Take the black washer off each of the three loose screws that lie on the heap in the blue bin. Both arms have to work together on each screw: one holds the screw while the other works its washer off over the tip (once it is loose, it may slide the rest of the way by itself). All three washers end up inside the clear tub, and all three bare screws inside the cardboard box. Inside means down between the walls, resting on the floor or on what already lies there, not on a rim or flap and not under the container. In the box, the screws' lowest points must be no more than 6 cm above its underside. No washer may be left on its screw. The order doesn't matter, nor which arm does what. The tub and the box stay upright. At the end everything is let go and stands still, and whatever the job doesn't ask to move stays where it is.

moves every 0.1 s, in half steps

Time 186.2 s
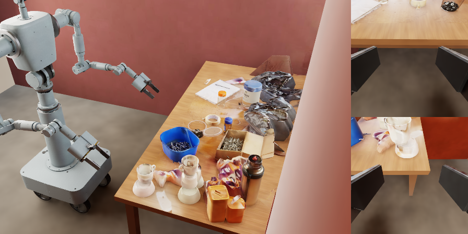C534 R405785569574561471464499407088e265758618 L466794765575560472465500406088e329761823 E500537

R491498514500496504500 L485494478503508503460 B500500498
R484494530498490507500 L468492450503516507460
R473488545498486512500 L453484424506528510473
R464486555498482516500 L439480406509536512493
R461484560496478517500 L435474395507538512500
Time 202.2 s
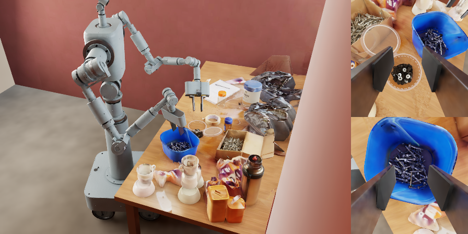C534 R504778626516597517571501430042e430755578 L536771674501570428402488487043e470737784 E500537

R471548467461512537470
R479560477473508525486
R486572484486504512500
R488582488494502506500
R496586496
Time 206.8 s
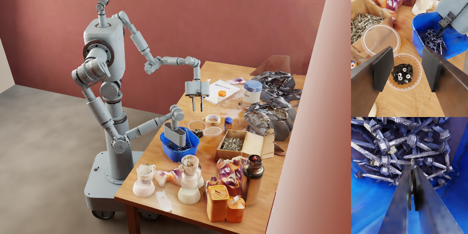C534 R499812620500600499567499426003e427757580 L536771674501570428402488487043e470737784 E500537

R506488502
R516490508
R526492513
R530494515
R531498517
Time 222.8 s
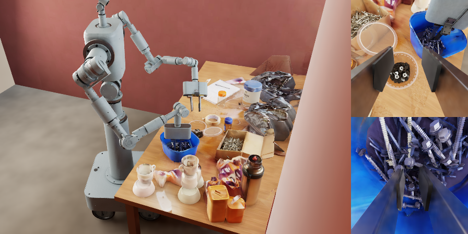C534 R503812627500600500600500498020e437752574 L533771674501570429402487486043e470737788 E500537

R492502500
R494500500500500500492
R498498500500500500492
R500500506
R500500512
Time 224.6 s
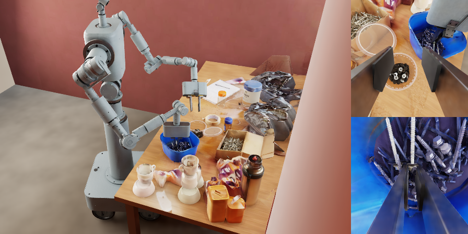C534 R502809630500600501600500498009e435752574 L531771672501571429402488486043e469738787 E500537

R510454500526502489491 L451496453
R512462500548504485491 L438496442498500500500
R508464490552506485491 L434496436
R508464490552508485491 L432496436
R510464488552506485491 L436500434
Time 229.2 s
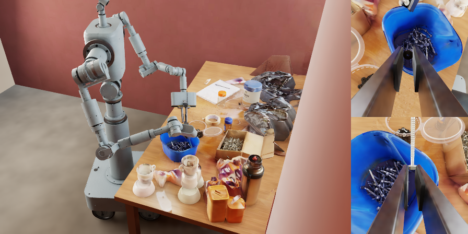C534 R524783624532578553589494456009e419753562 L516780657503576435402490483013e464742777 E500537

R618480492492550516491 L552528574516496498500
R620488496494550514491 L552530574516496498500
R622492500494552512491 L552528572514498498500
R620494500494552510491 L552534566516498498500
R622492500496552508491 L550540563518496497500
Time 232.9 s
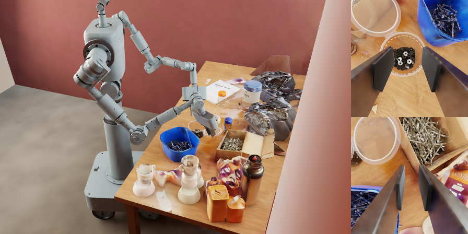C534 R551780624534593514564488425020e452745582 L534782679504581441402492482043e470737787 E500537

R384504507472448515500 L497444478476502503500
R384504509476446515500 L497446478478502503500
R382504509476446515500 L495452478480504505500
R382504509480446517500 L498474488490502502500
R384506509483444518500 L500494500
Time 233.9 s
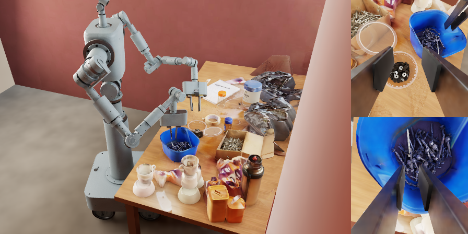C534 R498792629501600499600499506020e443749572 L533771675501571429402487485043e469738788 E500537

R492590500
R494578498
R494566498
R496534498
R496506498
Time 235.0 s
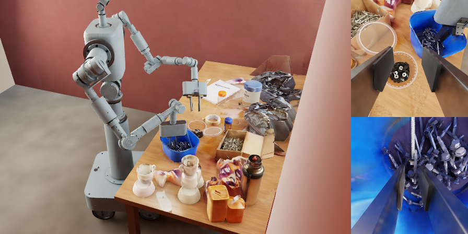C534 R497809629500600499599500515020e437751571 L533771675501571429402487485043e469738788 E500537

R502506502500494500500
R502506500
R500508500
R500508500
R500508500
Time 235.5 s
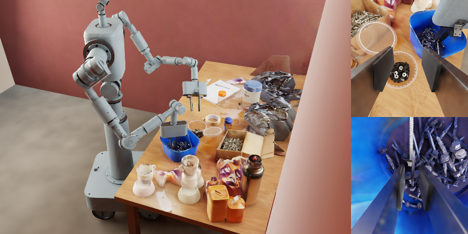C534 R498810629500600500599500516020e437751571 L533771675501571429402487485043e469738788 E500537

R498508500
R498508500
R500508500
R500508500
R500504500
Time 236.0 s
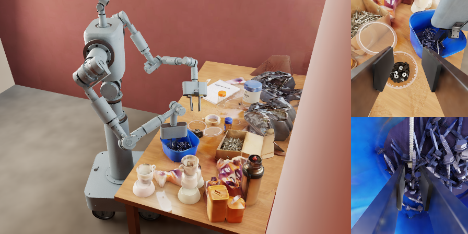C534 R498812629500600499599500516020e436751571 L533771675501571429402487485043e469738788 E500537

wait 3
R498502504
R498502506
R500500502500500500491
R500498500500500500491
R500498506
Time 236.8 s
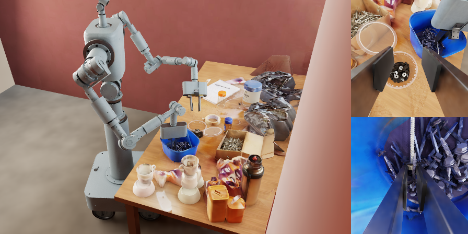C534 R498812630500600500599500516012e436752571 L533771675501571429402487485043e469738788 E500537

R498500510
R496500512
R498500510
R500500506500500500494
R500500502500500500494
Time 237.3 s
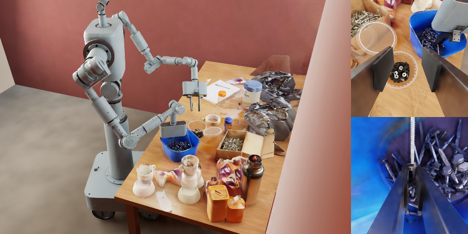C534 R497812632500600500599500517009e437752573 L533771675501571429402487485043e469738788 E500537

hold
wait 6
R500476500
R500452500
R502440500
R502434500
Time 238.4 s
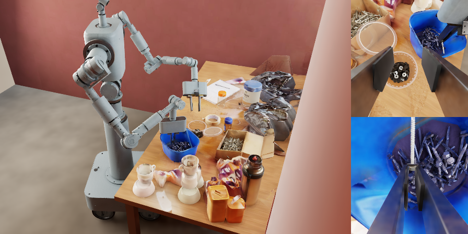C534 R497802632500600499599501517009e439751573 L533771675501571429402487485043e469738788 E500537

R504432502
R504432502
R512450500512504496500 L486500484
R518466496522508493500 L469498469
R516486492534512491500 L451496451
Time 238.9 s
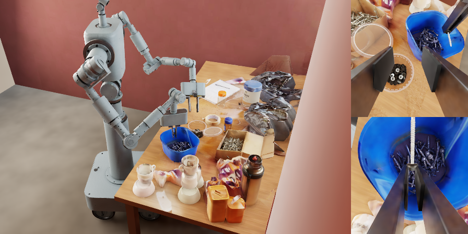C534 R500789632504599512599495512009e439749570 L528771670502571429402487485043e468739786 E500537

R520500493546514487500 L440496440
R516508486548516489500 L434496434
R518512486548518491500 L432496436e485512474
R518514486548516493500 L436500434498502500500e485510472
R516514486550514495500 L442506433
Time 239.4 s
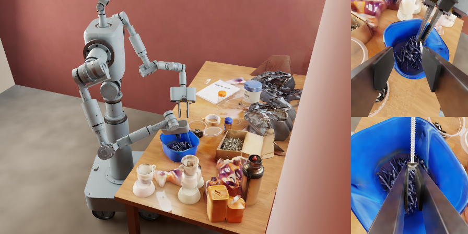C534 R506789631519582555598482492009e416753559 L512770653502570429402488486043e463742777 E500537

R512514488540512497491 L465516447
R508512490530508499491 L485524458
R504506496516504500491 L497536458
L499546452
L497542458
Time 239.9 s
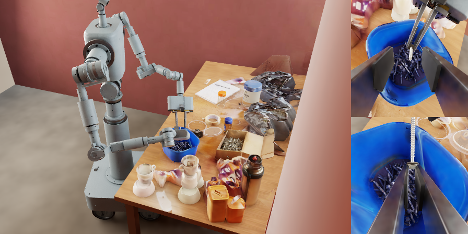C534 R508791629523570567597483484009e406754559 L509779640501570429402487486043e461743768 E500537

L497534466
L499518482
L500504496
hold
hold
hold
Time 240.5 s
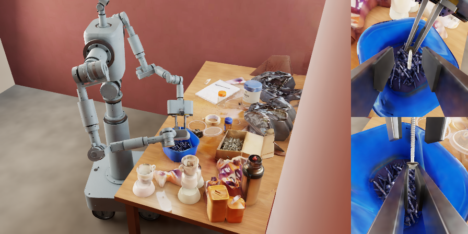C534 R508791629523570567597483484009e406754559 L509783637501570429402487486043e460742764 E500537

L496510490498500500484
L493518480498500500484
L493522478
L495520478
L498514484
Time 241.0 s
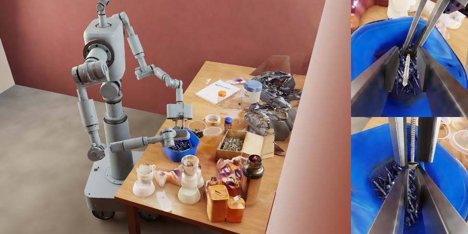C534 R508791629523570567597483484009e406754559 L508787632501570428402487486027e459742761 E500537

L500510490
L500504496
hold
L500500500500500500483
L500500500500500500483
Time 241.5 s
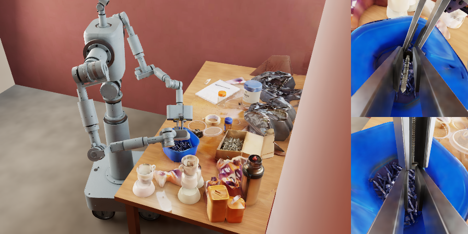C534 R508791629523570567597483484009e406754559 L508788631501570428402488486014e459742760 E500537

L498500500500500500495
L500500500500500500495
hold
L500500500500500500504
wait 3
L498494504
L498488510
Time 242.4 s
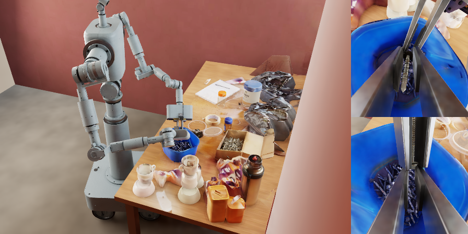C534 R508791629523570567597483484009e406754559 L508787631501570428402488486014e459742761 E500537

L501478522
L501470530
L501466536
L501462538
R500502498 L501464536
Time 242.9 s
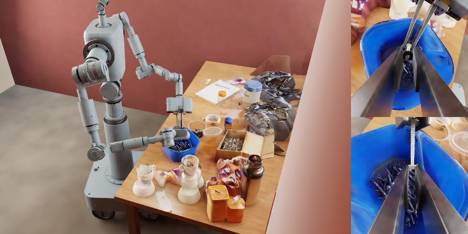C534 R508791630523570568597483484009e407754559 L507779641501570429402487486014e460743768 E500537

R500504494 L501468532
R520488487496510506491 L515490538504498500500
R540470483494522510491 L529510545510498500500
R563452480492532512491 L542522559514498498500
R577446476491540518491 L550526571514496496500
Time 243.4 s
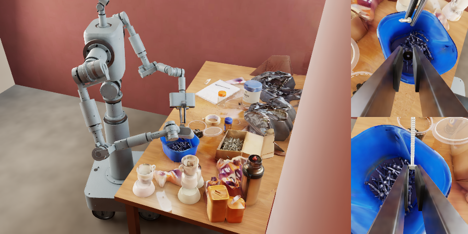C534 R517785625529576558593492464009e415753561 L514779653503575434402489484014e464742775 E500537

R599460479490546516491 L550528575514496498500
R616478486490550514491 L550528574516498498500
R618488490492552514491 L552526572516498498500
R620490492494552512491 L552526572516496498500
R620492494496552508491 L550532568516496498500
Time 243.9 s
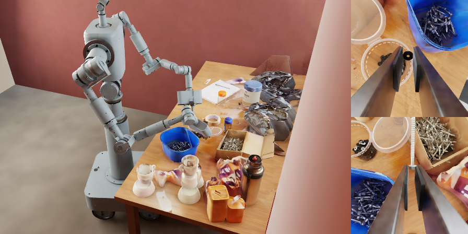C534 R549781619541585534564500423009e438750573 L527787673506584446402494480014e469738782 E500537

R620494494496552506491 L550536562516496498500
R602512499496542506491 L537546535510498498500e502498494
R584526507498534502491 L524554505e493504480
R560544510498518500491 L512556484
R543558517 L505554476
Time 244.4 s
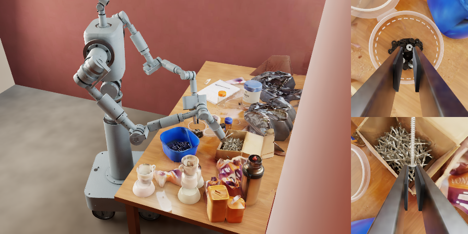C534 R572789620547587518537500407009e453745586 L535800678508587451403497478014e470737781 E500537

R534564515 L501548474
R530566515 L501544474
R524558513 L502524486
R522550511 L500506498
R512526508
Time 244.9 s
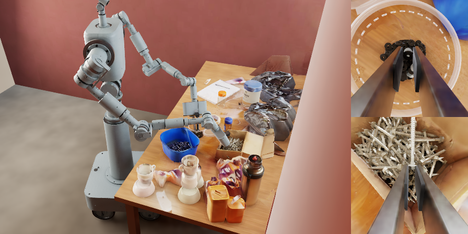C534 R579804623546587518537500407009e457742591 L535808674507587451403496478014e469737776 E500537

R500506502
hold
hold
hold
R500500500500498500514 L500500500502500500514
R500500500500500500511 L500500500502500500513
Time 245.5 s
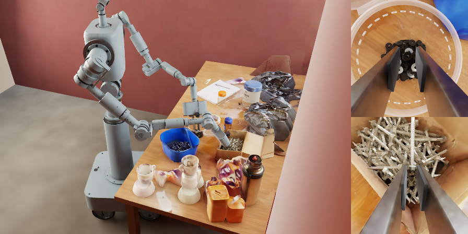C534 R580804623546587518538500407017e457742591 L536808674508587452402497478025e469737776 E500537

R502500500500500500506
hold
hold
hold
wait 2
R490476496 L498480510
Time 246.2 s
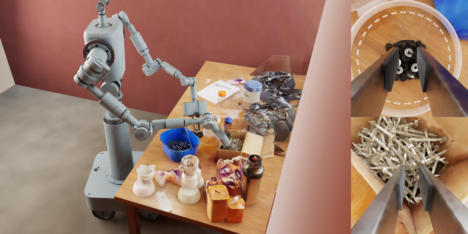C534 R579803623546587518538499408020e457742591 L535807674507587452402497479027e470737776 E500537

R480454493 L497460522
R472432487 L497442532
R466418483 L495428540
R467414479 L495424544
R465414481 L495422542
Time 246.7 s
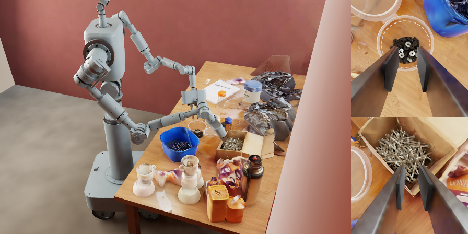C534 R571783619546587518538499408020e454744586 L534789683507587452402497479027e471737785 E500537

R472430485 L497440534
R480446489 L501454524
R490474494 L500476514
R500494498 L500494504
L500500500
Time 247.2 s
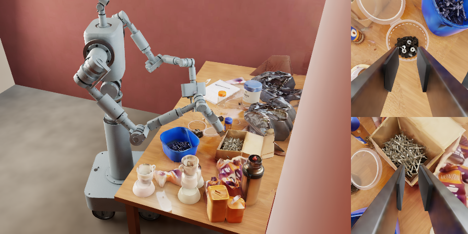C534 R567774618546587518538499408020e454744583 L534781688508587452402497479027e472735790 E500537

hold
hold
hold
hold
hold
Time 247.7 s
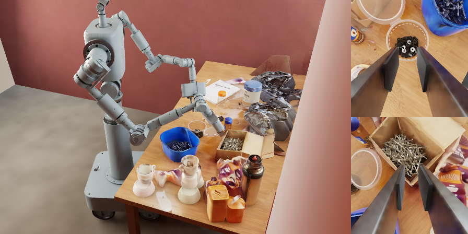C534 R567774618546587518538499408020e454744583 L534781688508587452402497479027e472735790 E500537

hold
hold
hold
hold
hold
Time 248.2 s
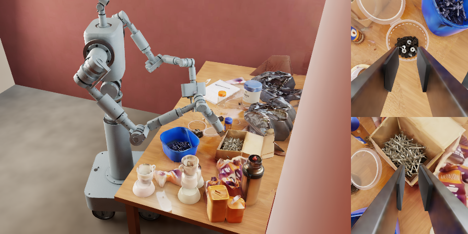C534 R567774618546587518538499408020e454744583 L534781688508587452402497479027e472735790 E500537

done
